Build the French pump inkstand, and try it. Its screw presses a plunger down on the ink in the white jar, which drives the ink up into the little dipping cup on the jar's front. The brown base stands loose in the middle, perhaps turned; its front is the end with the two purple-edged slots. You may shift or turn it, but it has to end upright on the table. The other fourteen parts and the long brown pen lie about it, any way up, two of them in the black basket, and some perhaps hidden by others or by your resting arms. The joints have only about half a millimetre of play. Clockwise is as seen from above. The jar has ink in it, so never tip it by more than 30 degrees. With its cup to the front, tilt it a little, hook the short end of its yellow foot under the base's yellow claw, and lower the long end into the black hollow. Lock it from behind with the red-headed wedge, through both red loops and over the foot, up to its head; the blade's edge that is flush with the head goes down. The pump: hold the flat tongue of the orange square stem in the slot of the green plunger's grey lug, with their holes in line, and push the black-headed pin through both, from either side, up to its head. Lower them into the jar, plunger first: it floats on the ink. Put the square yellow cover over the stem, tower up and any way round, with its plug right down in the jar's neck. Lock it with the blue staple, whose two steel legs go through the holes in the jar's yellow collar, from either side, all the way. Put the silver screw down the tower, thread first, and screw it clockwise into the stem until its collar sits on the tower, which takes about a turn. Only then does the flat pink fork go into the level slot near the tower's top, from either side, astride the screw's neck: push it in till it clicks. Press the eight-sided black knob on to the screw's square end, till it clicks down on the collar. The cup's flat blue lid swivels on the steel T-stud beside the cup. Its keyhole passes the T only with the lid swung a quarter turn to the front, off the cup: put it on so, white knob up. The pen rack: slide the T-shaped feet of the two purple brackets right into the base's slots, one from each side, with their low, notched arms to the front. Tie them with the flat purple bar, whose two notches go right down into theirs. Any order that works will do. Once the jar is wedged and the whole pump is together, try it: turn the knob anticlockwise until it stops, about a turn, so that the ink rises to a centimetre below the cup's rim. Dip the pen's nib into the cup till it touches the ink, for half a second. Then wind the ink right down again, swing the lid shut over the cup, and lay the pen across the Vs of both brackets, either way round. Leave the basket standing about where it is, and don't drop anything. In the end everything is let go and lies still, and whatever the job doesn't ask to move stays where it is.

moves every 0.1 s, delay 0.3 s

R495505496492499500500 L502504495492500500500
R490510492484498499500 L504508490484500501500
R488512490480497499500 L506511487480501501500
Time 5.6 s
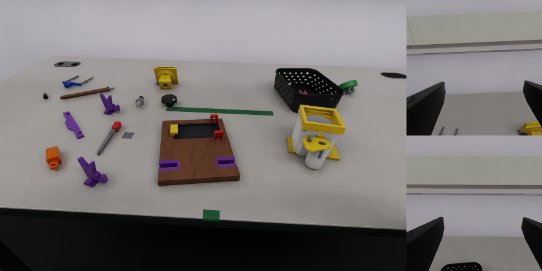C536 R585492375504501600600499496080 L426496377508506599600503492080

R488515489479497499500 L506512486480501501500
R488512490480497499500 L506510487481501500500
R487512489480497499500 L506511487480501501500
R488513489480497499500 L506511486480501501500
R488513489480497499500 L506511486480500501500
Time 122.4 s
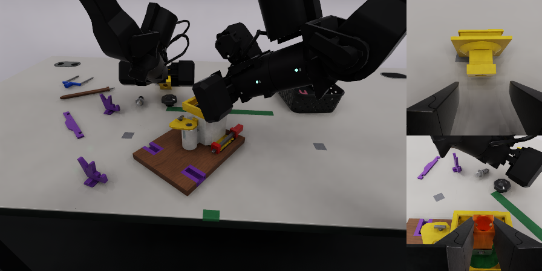C536 R501548349431549554561498579020 L473564400503558581600499498052

R499504501
R500502501
hold
hold
hold
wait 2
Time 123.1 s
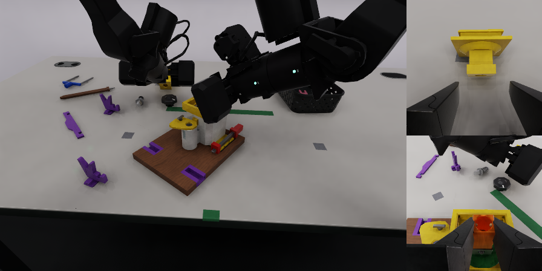C536 R501548349432549554562498579020 L473564400503558581600499498052

R500501500499500499514
R500500500500500500509
R500500500500500500506
hold
hold
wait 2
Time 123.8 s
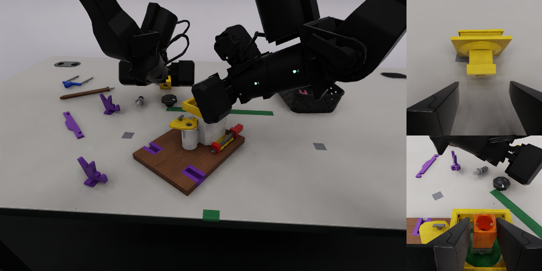C536 R502549349432550554562498579029 L473564400503558581600499498052

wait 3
L499506510
L499511517
L499510516
L499509512
L501508511
L500507510
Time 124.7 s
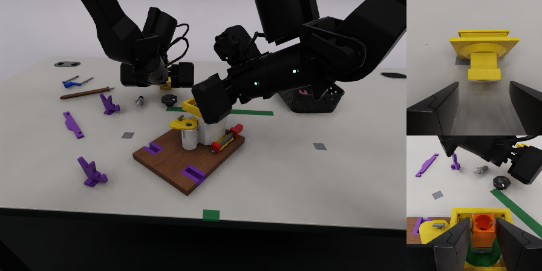C536 R502549349432550554562498579029 L472567404502558581600499498052

L500505508
L500503505
L500503504
L501504504
L500504505
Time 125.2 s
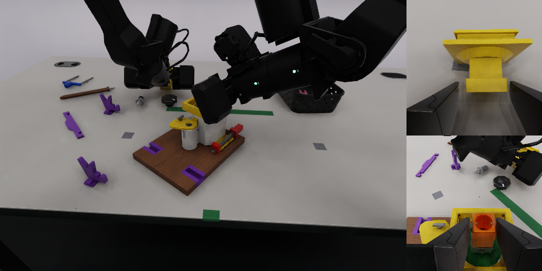C536 R502549349432550554562498579029 L473570409502558581600499498052

L500503505
L500503504
L500502502
hold
L500501500500500500472
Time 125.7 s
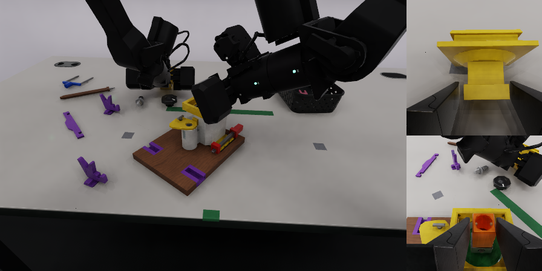C536 R502549349432550554562498579029 L473571411502558581600499498052

L500501500500500500472
L500500500500500500482
L500500500500500500489
L500500500500500500489
L500500500500500500489
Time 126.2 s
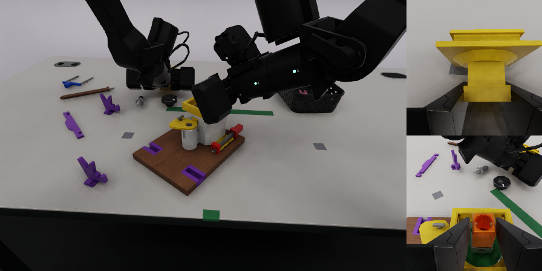C536 R502549349432550554562498579029 L473572412502558581600499498036

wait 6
R509493493 L500486499
R519487486 L500471498
R526489494497504498500 L503463494496498497490
R526492505494507497500 L506464489491497495490
R520494508494506498500 L505475489491497495490
R520495512493507498500 L506475486490497494490
R522495516492508497500 L507473482487496493490
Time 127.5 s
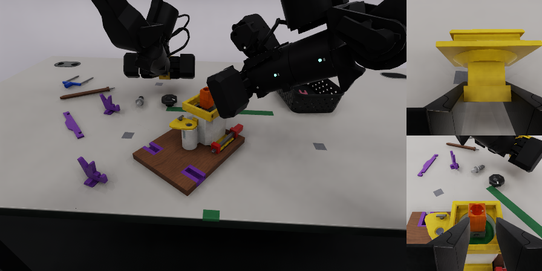C536 R509544346435552555564499577029 L473562410502561579600497500036

R518496514494507497500 L506478486489497494490
R520497515493507497500 L508478485488497494490
R524497518490509496500 L509477481485496493490
R529497523489512496500 L510474477483495490490
R530497522489512496500 L511476477483495490490
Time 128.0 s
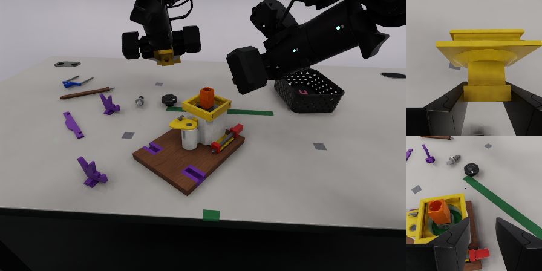C536 R518542352444561556573504568029 L477550404504574567599488507036

R529498522489511496500 L511480477483495491490
R530499523489511496500 L511481477483495491490
R529500523489511496500 L511485477482496491490
R529501522489512495500 L511486477482496491490
R529502522489512495500 L511489478482495491490
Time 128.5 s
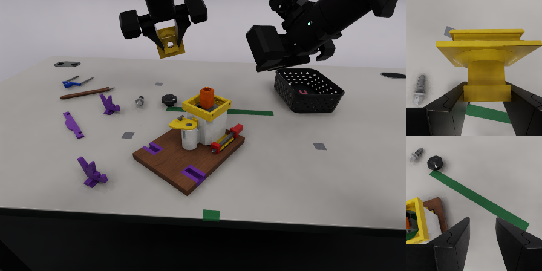C536 R533540363460575553585510551029 L482537393511590543595478521036

R530503522489512496500 L510491477482495491490
R530504522490511496500 L511493477483495491490
R529504522490511496500 L511493477483495491490
R528507521490511496500 L511495477482495491490
R528508522489511496500 L511495477482495491490
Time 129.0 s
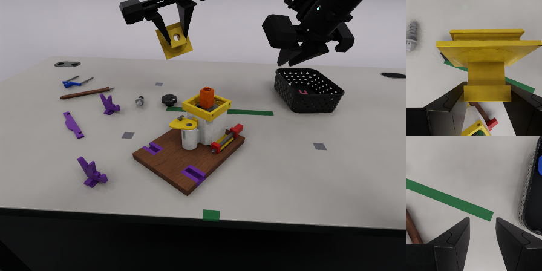C536 R548541373475586544594511531029 L487531382522596515589474537036

R529510521489511496500 L511496478482495491490
R528510521490511496500 L511497478482495491490
R528512521490511495500 L511498478483495491490
R528513522490511496500 L511499478483495491490
R526516520490511496500 L512500477482495491490
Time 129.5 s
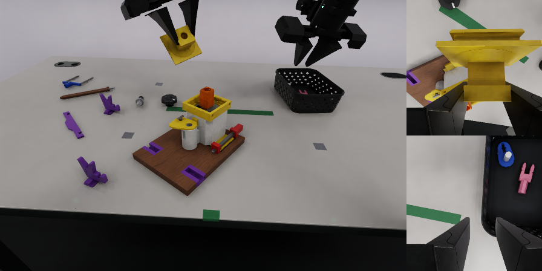C536 R562545384489594531599508511029 L493528372536593489581475553036

R525520518490511496500 L511499477482495491490
R518524515494507497500 L511499478482495491490
R512528512497504499500 L511499478482495491490
R505521506 L507498487489497494490
R501507502 L506498487490497495490
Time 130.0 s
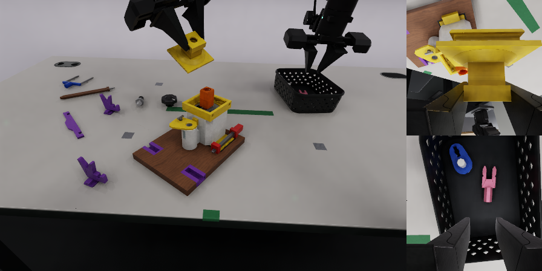C536 R574553393500599516600502492029 L498527361551580467572482567036

L509497484487496493490
L506499487489497494490
L506499489490497495490
L506498489490497495490
L506498488489497494490
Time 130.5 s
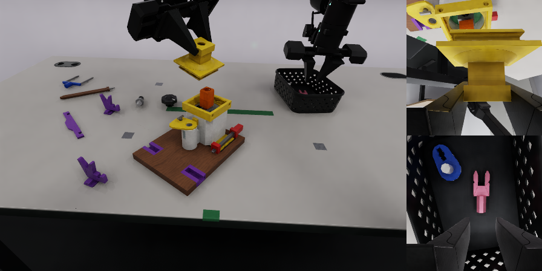C536 R577559395501599514599501489029 L502526353561564454565491575036

L504499492493498496490
L502503496497499498490
L501505498
L501506497498500499490
L501505498
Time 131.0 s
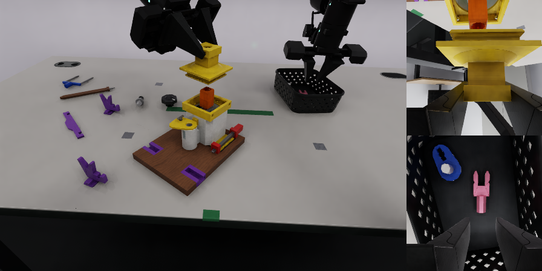C536 R577559395501599514599501489029 L504526349568553449562497579036

L501504498498499499490
L501505498
L501505498499500499490
hold
hold
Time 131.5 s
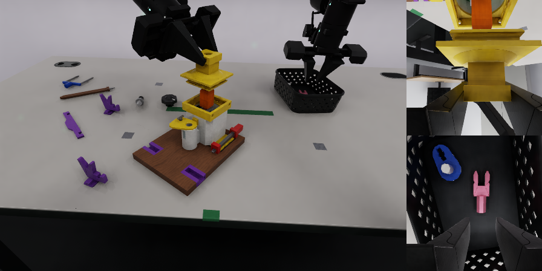C536 R577559395501599514599501489029 L504529348569551448561498579036

hold
hold
L500500500499500500490
L500500498498501500490
L500502498
L500504500
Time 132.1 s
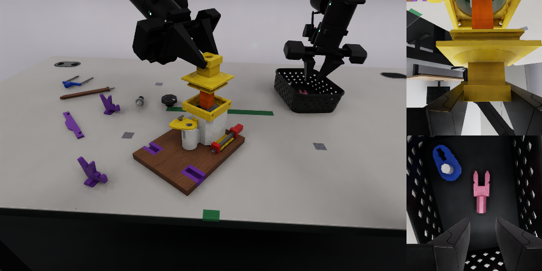C536 R577559395501599514599501489029 L505530348569550448561498579036

L500506500
L500507500
L500508500
L500508500
L500509500
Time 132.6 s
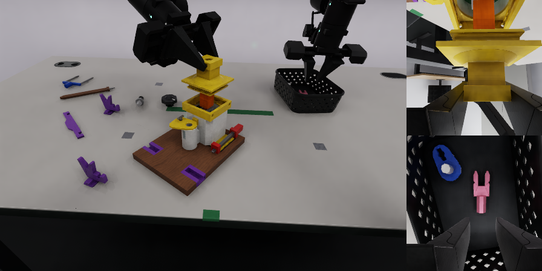C536 R577559395501599514599501489029 L505531347569549447562499579036

L500511500
L500513500
L500512500
L500508500
L500506500
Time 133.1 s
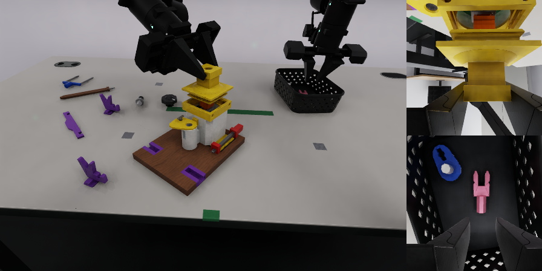C536 R577559395501599514599501489029 L505536347569549447562499579036

L500506500
L500507500
L500507499
L500507499
L500507499
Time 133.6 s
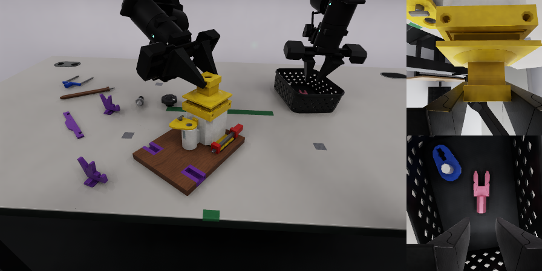C536 R577559395501599514599501489029 L505539347569549447562499579036

L500505499
L500503499
hold
hold
hold
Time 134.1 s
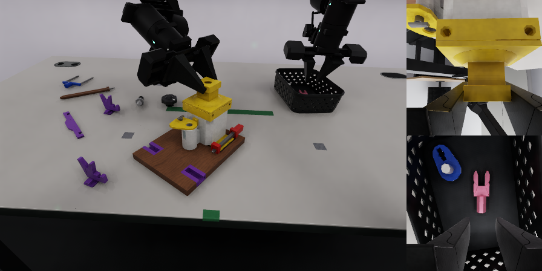C536 R577559395501599514599501489029 L505542347569549447561499579036

hold
hold
hold
L500500500500500500514
L500500500500500500509
L499501500500500500506
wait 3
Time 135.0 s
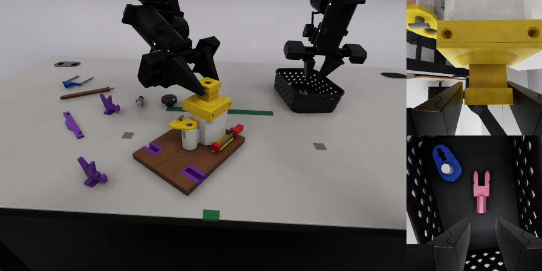C536 R577559395501599514599501489029 L505542347569549446562500579045

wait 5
L491493508
L481487515
L473487520505500500485
L471492519509501500485
L469499518514503499490
L468504517517504498500
L467506517518504498500
